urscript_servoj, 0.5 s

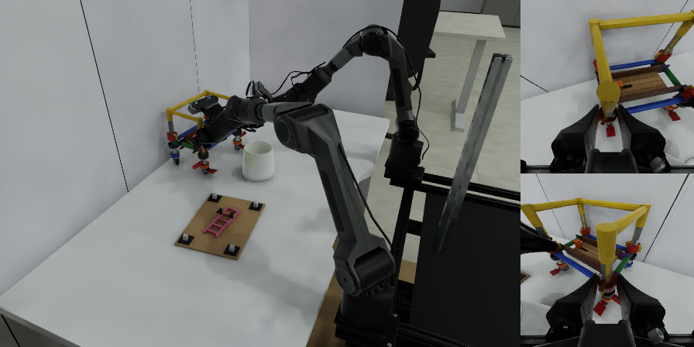R joints 12 110 -57 -30 -28 20, 489 -161 101, 82 40 -41, 44 -90 0, 31. L joints -35 124 -101 29 27 -35, 516 10 109, 70 -23 -68, -32 -95 0, 30. Camera -31 842 643, 34 -77 -55, -91 -41 0
servoj([0.2175, 1.9273, -0.9893, -0.5269, -0.4855, 0.3561]) # right
rq_move(177) # right
servoj([-0.6049, 2.1616, -1.7664, 0.4979, 0.4679, -0.6157]) # left
rq_move(178) # left

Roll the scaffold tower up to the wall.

servoj([0.2181, 1.9535, -1.0496, -0.5190, -0.4381, 0.3681]) # right
rq_move(189) # right
servoj([-0.5234, 2.1453, -1.7427, -0.0203, 0.3978, 0.0716]) # left
rq_move(189) # left
